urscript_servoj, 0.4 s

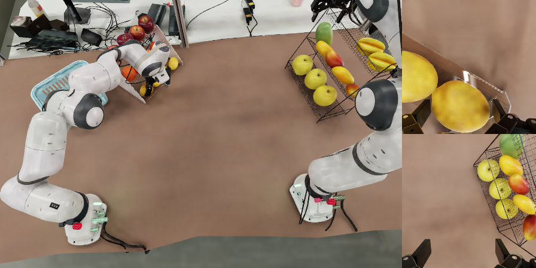R joints 0 1 -4 -83 3 84 6, 549 -552 506, -2 3 -100, -15 -99 -3, 89. L joints -24 57 -13 -68 34 106 48, 636 245 37, 0 41 -91, -100 7 4, 89. Camera -160 -21 1158, 40 -2 -92, -9 -100 -2
servoj([-0.0005, 0.0242, -0.0735, -1.4475, 0.0479, 1.4631, 0.0964]) # right
rq_move(0) # right
servoj([-0.4136, 0.9948, -0.2337, -1.1863, 0.5936, 1.8530, 0.8377]) # left
rq_move(0) # left

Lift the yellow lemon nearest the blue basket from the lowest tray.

servoj([-0.4139, 0.9909, -0.2340, -1.1908, 0.5926, 1.8519, 0.8380]) # left
